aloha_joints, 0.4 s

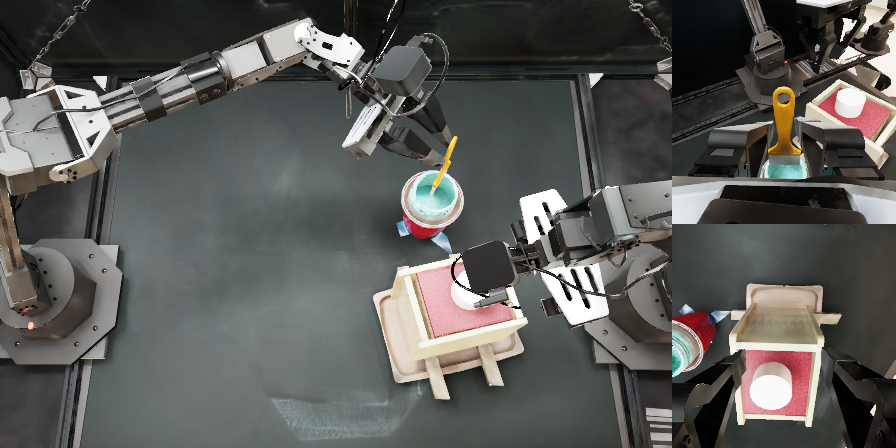R joints 8 -24 23 -2 90 -8, -15 -233 233, 0 3 -100, -96 -27 0, 59. L joints 28 23 -17 -63 60 84, 142 -117 270, -44 -80 -41, -87 49 -4, 19. Camera -202 0 959, 33 2 -94, 1 -100 -2
[0.494, 0.402, -0.304, -1.091, 1.044, 1.470, 0.28, 0.131, -0.421, 0.393, -0.037, 1.574, -0.139, 0.88]

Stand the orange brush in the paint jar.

[0.478, 0.467, -0.232, -1.118, 0.984, 1.558, 0.00, 0.131, -0.421, 0.393, -0.037, 1.574, -0.139, 0.90]
